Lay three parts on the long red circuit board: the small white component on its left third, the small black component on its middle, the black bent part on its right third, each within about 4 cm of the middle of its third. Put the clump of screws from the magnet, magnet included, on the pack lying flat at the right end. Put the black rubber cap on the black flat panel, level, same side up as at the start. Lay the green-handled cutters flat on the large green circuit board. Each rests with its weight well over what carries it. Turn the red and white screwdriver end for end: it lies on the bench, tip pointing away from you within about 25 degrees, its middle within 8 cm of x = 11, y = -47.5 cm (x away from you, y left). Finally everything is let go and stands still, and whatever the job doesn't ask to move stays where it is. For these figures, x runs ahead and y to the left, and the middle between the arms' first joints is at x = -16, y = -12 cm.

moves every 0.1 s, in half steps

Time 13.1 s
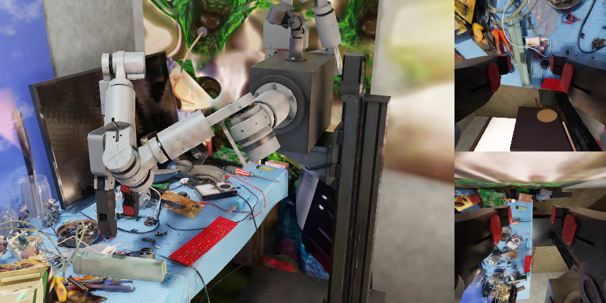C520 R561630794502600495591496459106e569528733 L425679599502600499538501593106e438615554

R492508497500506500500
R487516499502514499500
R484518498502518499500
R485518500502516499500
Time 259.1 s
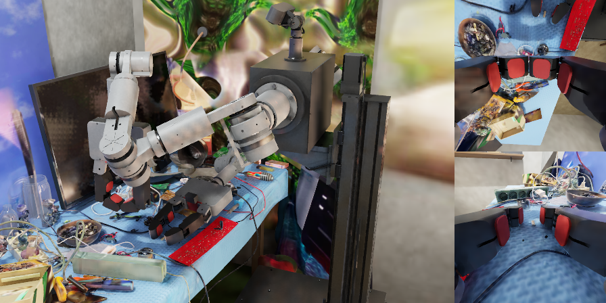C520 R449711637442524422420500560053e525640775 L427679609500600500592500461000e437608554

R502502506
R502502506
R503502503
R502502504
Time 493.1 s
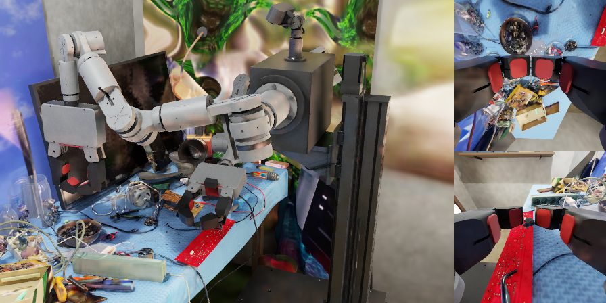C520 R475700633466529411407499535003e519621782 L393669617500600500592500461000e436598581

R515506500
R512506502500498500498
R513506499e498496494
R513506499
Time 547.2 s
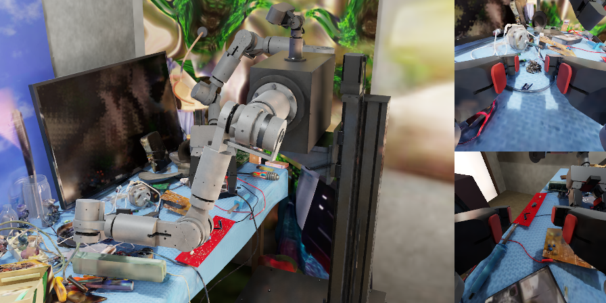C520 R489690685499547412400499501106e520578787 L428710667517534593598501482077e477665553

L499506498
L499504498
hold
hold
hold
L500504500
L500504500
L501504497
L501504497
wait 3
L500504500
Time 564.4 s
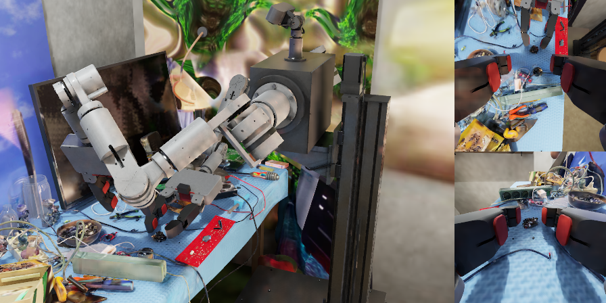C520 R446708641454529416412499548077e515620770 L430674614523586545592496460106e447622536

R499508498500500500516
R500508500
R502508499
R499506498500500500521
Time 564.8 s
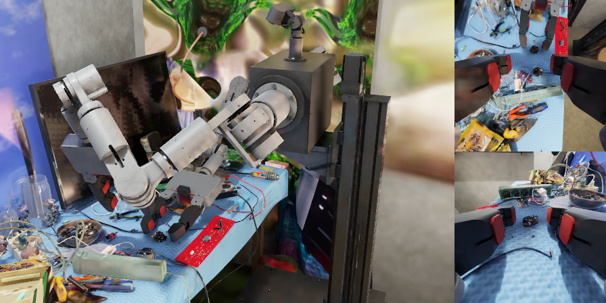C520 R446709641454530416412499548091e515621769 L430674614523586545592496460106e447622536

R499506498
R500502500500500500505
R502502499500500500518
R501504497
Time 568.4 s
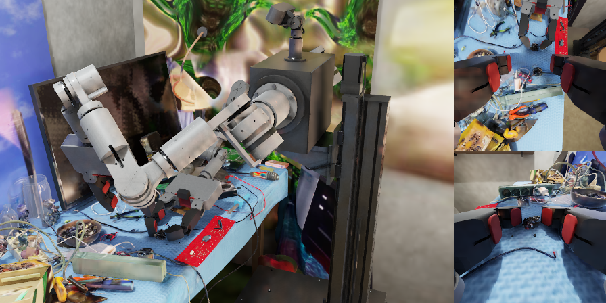C520 R446711640454528416412500548024e516625768 L430674614523586545592496460106e447622536

R500506500500500500489
R501504502500500500490
R503504501500500500492
R500502500502500499492
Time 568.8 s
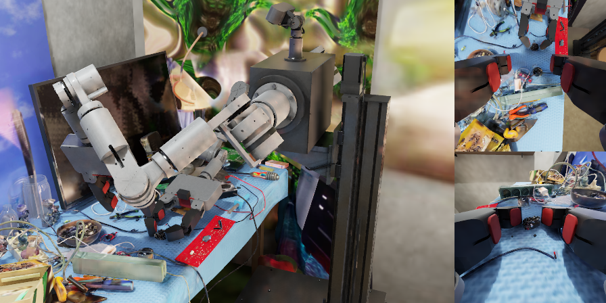C520 R446712640454528416412500548022e516625768 L430674614523586545592496460106e447622536

R500500500502500499492
R501500502
R501494502
R499488503
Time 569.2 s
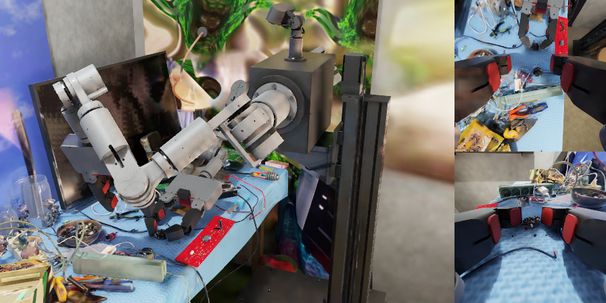C520 R446712640454529416412500548022e516624768 L430674614523586545592496460106e447622536

R499482503
R500474500
R500478500
R498476501
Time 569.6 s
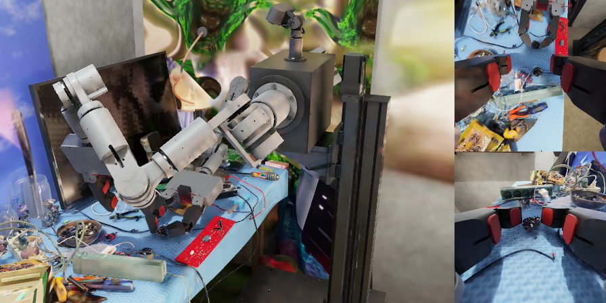C520 R447708640455530416412499547022e515621771 L430674614523586545592496460106e447622536

R498474501e500488517
R498478501e500492515
R499490498
R499496498
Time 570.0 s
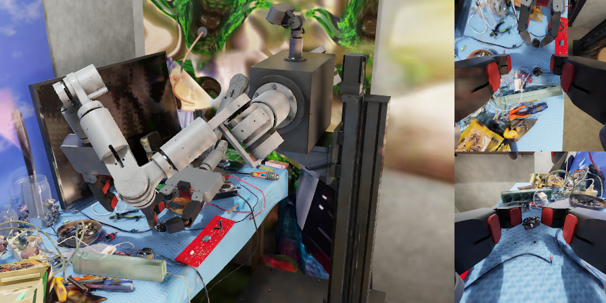C520 R447705641454530416412500548022e515619773 L430674614523586545592496460106e447622536

hold
hold
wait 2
R506490504502496499492
R514482507506494498492
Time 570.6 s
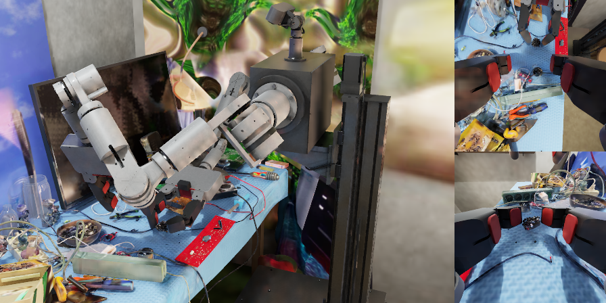C520 R448704641456531416411499546022e515616773 L430674614523586545592496460106e447622536

R517480510509494496493
R515478511509494496493
R513478510507492497493
R515478509507492497493
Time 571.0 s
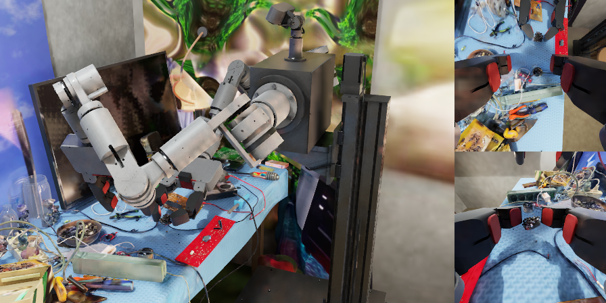C520 R451699643461537416409499542022e513605775 L430674614523586545592496460106e447622536

R511486506506496498493
R513492510506494498493
R518492517506492498493
R521490520506490500493
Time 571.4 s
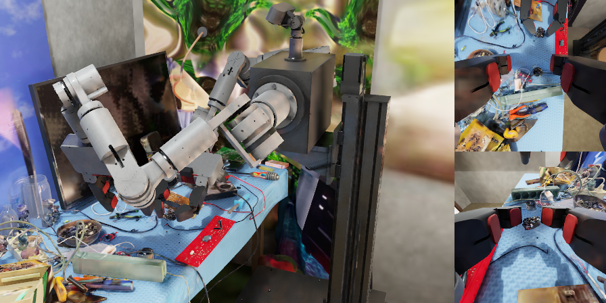C520 R454697646466541416407499537022e513596774 L430674614523586545592496460106e447622536

R520490518506490500493
R518490518506490500493
R520490518506490500493
R516494513506492498493
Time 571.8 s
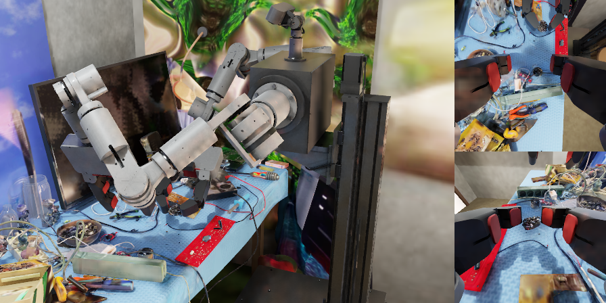C520 R458695649471545415405498531021e513589773 L430674614523586545592496460106e447622536

R515494515506492498493
R518494517506492498493
R518492518506490500493
R521492520506490500493
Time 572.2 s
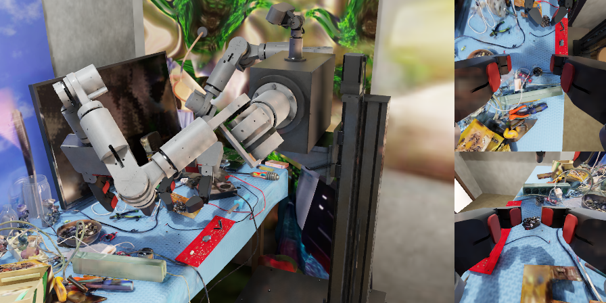C520 R462694653478549416403498524021e514582770 L430674614523586545592496460106e447622536

R521494520507490497493
R519494520507490497493
R513496512504494500493
R512496513504494500493
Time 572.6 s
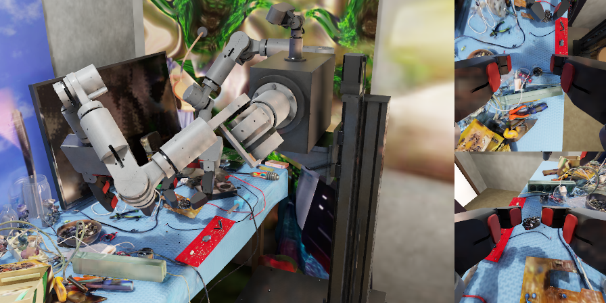C520 R465693656483553417402498519021e515578768 L430674614523586545592496460106e447622536

R514496518506490498493
R519496520506490498493
R519496520506490500493
R517494521508490499493
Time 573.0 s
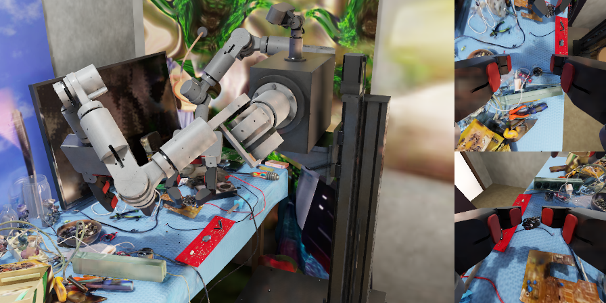C520 R469692661490557418401499511021e516574766 L430674614523586545592496460106e447622536

R521494520507490497493
R512496514504494498493
R512498514503494501493
R515498520504492500493
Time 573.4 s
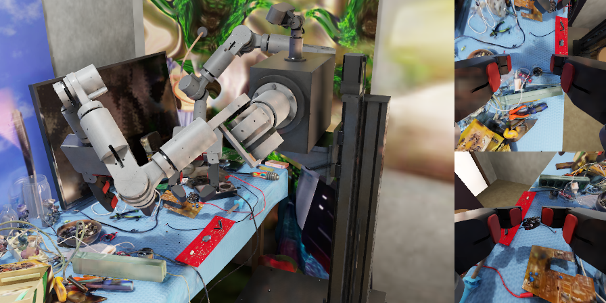C520 R473691663495559420400499505021e516571764 L430674614523586545592496460106e447622536

R515496522506490500493
R518496523504490500493
R520496522505490502493e504488505
R518496523505492502493
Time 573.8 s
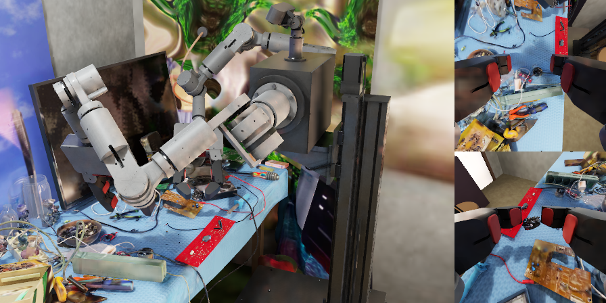C520 R476690668501563422400498498021e517569764 L430674614523586545592496460106e447622536

R515494522504492500493
R510496513504494500493
R511498515504494500493
R515498520504492500493
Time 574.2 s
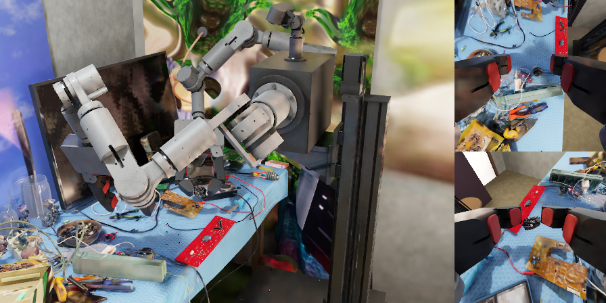C520 R479689672504565424400498493021e518567764 L430674614523586545592496460106e447622536

R516496524504492500493
R516496524504492500493
R516496524504490500493e504490479
R516496524504490500493e503490475
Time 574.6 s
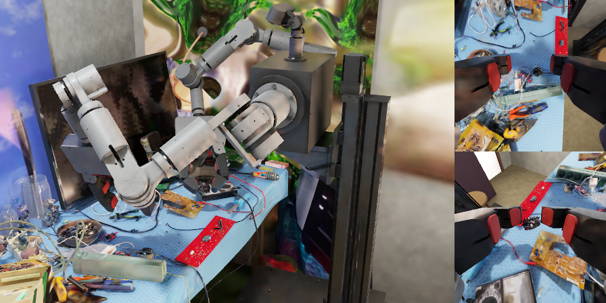C520 R482689677509568427401498486021e519565762 L430674614523586545592496460106e447622536

R516494519505490502493
R512498513504494500493
R510498513504496500493
R515498520504492500493
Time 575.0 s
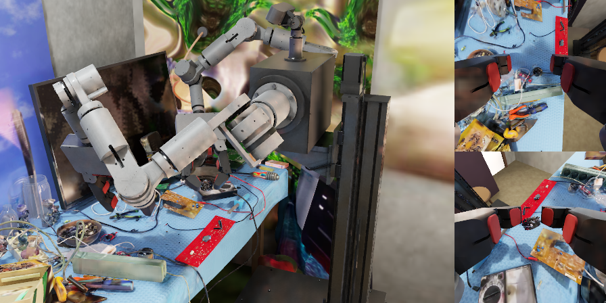C520 R485688680512570430402497481021e520563760 L430674614523586545592496460106e447622536

R516498524504490500493
R516498524504492500493
R518496523504492500493
R516496524505490502493e504490479
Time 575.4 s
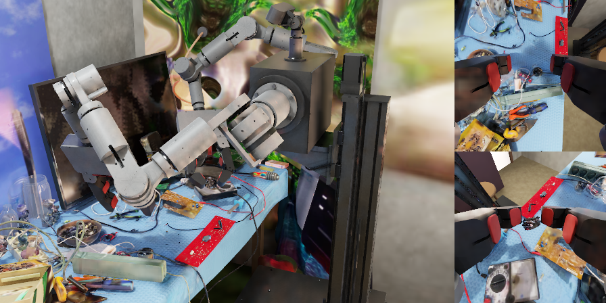C520 R489687685516572433403498474021e520562759 L430674614523586545592496460106e447622536

R516496524505490502493e505492476
R511498515504494500493
R510496513504494500493
R513498521504492500493
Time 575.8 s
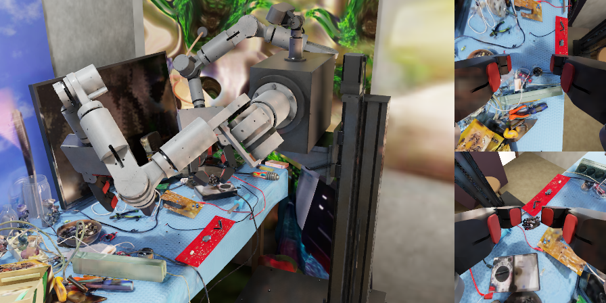C520 R491687688519574436405498470021e521561756 L430674614523586545592496460106e447622536

R516498524504492500493
R516498524504492500493
R514496524504490500493
R515496526504490500493
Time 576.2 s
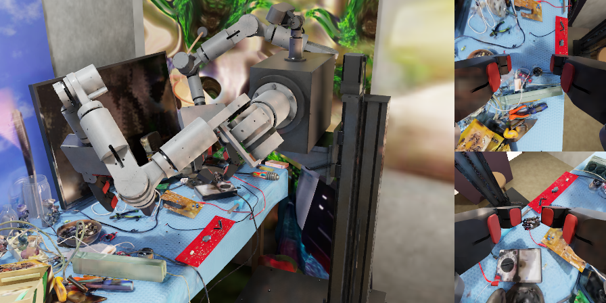C520 R494686694523577440407499463021e521560755 L430674614523586545592496460106e447622536

R514496524505492502493e506494483
R511498515e503496481
R508496514501494502493
R511496521501492502493
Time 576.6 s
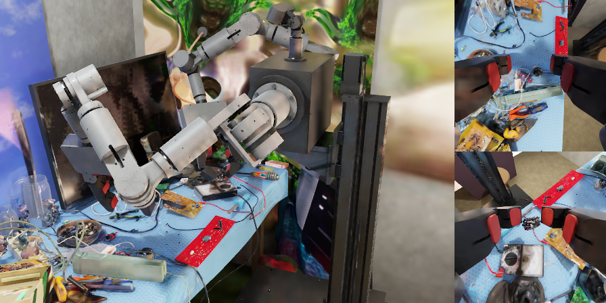C520 R497686698525578443409498458021e522559753 L430674614523586545592496460106e447622536

R514498524501492502493
R512498525503492501493
R512496525502492499493
R514496524500490500493
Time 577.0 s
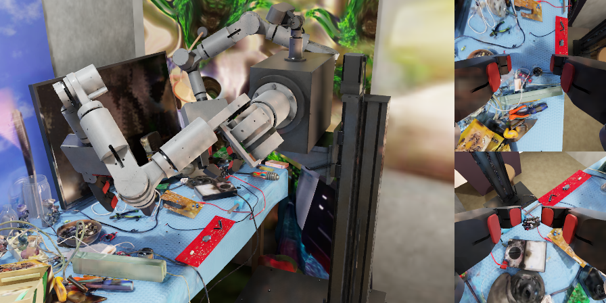C520 R500685703528579445412498452021e522558753 L430674614523586545592496460106e447622536

R513496527501490502493e503500490
R512498523503494501493e503498486
R511498521503494501493
R512498523501492502493
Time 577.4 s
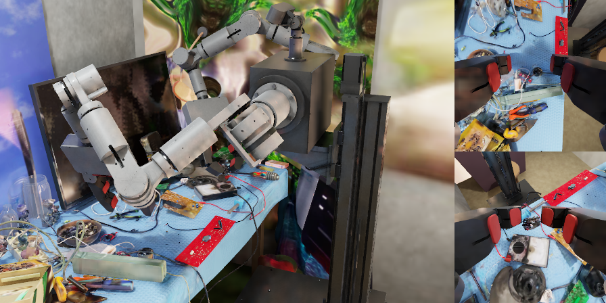C520 R502685708530580448415498447021e523558753 L430674614523586545592496460106e447622536

R512496525501492502493
R512496525501492502493
R512496525501492502493
R512498525503492501493e502502488
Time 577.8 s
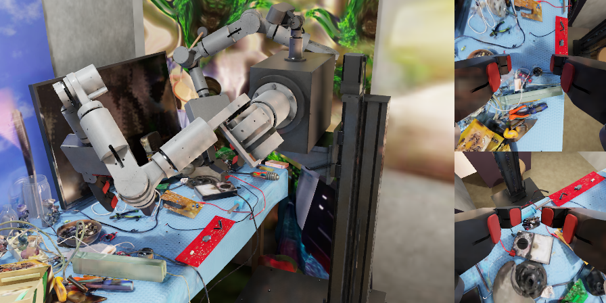C520 R504684712532581450418497443021e523557754 L430674614523586545592496460106e447622536

R512498525503492501493e500502485
R511498521501492502493
R511498521501492502493
R512496525503492501493
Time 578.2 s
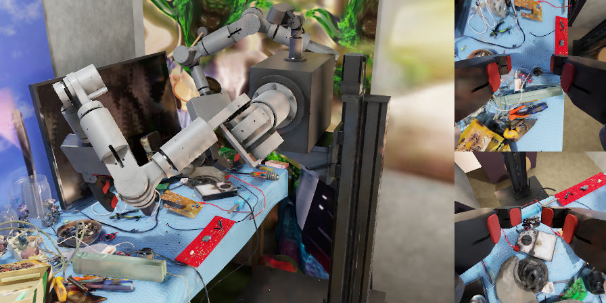C520 R507684718534582453422497437021e523557752 L430674614523586545592496460106e447622536

R513496527503492501493
R513498527501492502493
R512498525501492502493
R512496525503492501493e499504487
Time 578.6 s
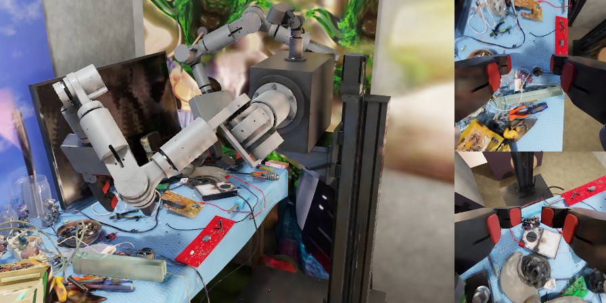C520 R510683724536583457426497433021e524556752 L430674614523586545592496460106e447622536

R512496525503492501493e500504485
R512498523503492501493
R512498523501492502493
R512496523500492500493
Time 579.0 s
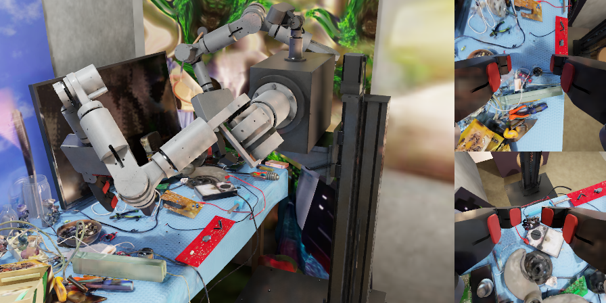C520 R512683728537584459430496429021e524556751 L430674614523586545592496460106e447622536

R512496525503492501493
R512498525503492501493
R511498526501492502493
R513496527501492502493
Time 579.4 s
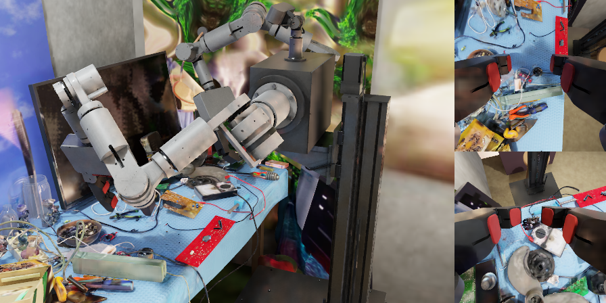C520 R514682734539584463435497424021e525555751 L430674614523586545592496460106e447622536

R513496527503492501493e500502485
R511498521503492501493e500506483
R513498521501492502493
R512498523501492502493
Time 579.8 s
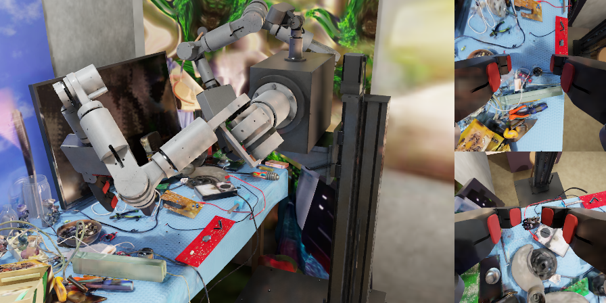C520 R517681739540585466440497420021e526555749 L430674614523586545592496460106e447622536

R511496526501492502493
R511496526503492501493
R512498525503492501493e500502489
R512498525501492502493
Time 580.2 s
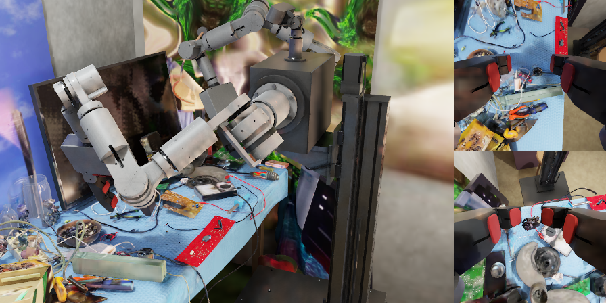C520 R520681745541586470444497417021e526554748 L430674614523586545592496460106e447622536

R513496527501492502493
R512496523503492501493
R511498521503492501493
R512498523501492502493
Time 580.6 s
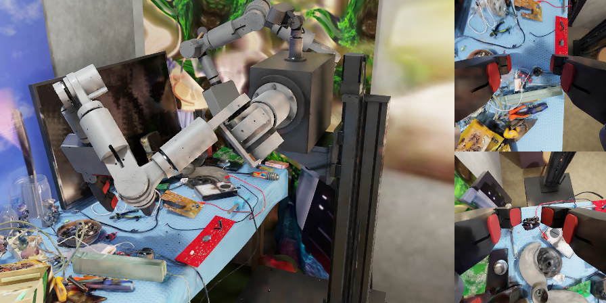C520 R522680749542587473450497414021e527553748 L430674614523586545592496460106e447622536

R513498527501492502493
R513498527503492501493e499504487
R513498527503492501493e498506486
R511500526503492501493
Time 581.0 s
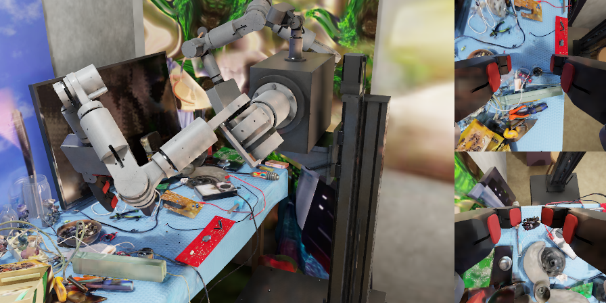C520 R525680755542588477455498411021e528552746 L430674614523586545592496460106e447622536

R512498523501492502493
R512498523501492502493
R512500523502494499493
R514504523502494499493
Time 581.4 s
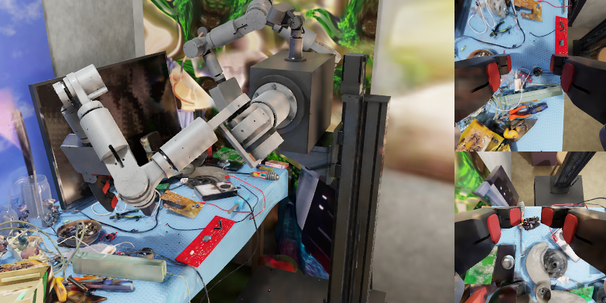C520 R528680759543588480460499408021e529552746 L430674614523586545592496460106e447622536

R514504524500492500493
R515504526500494500493
R514504524502494499493e496508491
R516504524502494499493e497510486
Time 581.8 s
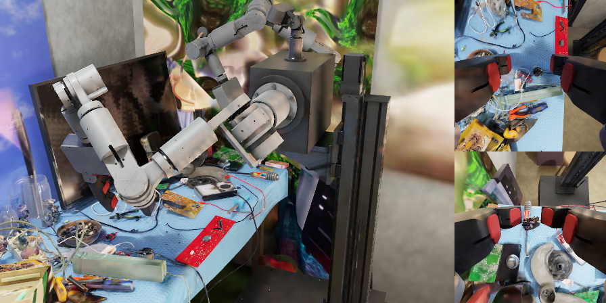C520 R530680764544588482464499407021e528552746 L430674614523586545592496460106e447622536

R516502524500494500493
R513502521500494500493
R513506521500494500493
R515508522502494499493
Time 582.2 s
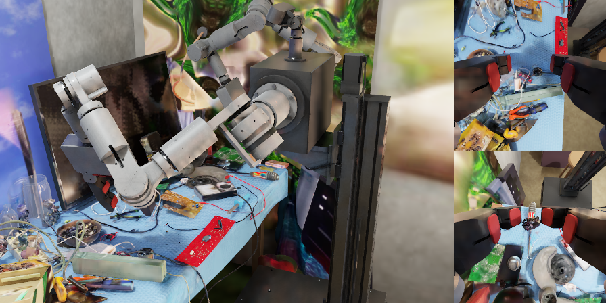C520 R533681768545588484468499405021e528552745 L430674614523586545592496460106e447622536

R517508521
R515508522499496498493
R515508522499494498493e492512497
R518508523501494497493e494512491
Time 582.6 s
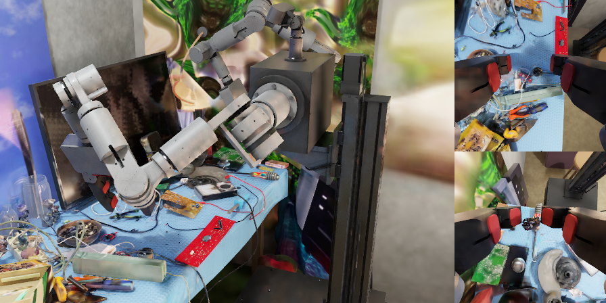C520 R537683774546588487472500404021e527553746 L430674614523586545592496460106e447622536

R516508524502494499493
R515506520
R515506520499496498493
R515508520499494498493
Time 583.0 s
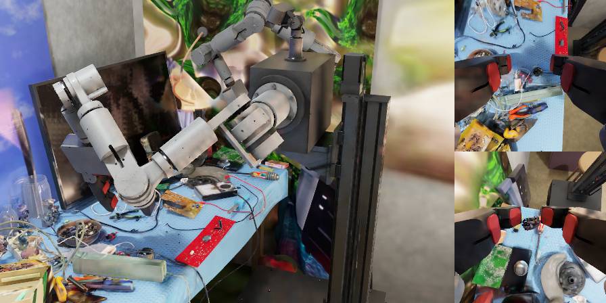C520 R540684777547587488475500403021e527554746 L430674614523586545592496460106e447622536

R515508522502494499493e495510493
R517508521502494499493e494512491
R517508521
R515508522499496498493
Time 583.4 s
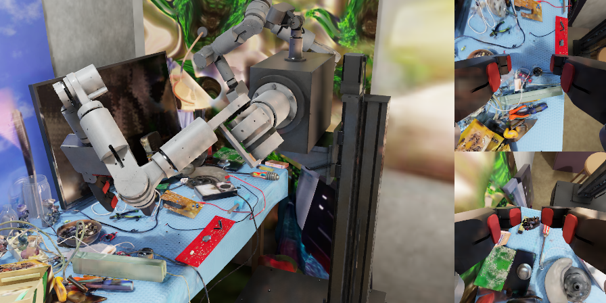C520 R543686782549587491479501402021e526556746 L430674614523586545592496460106e447622536

R516508524499494498493
R515508520
R515508520502496499493e495510493
R515508522502494499493e494512491
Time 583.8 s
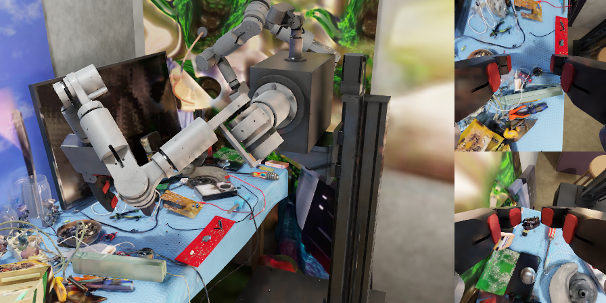C520 R547688787550587493483501401021e525557747 L430674614523586545592496460106e447622536

R515508522499494498493
R517508521499494498493
R515508522
R516508524502496499493
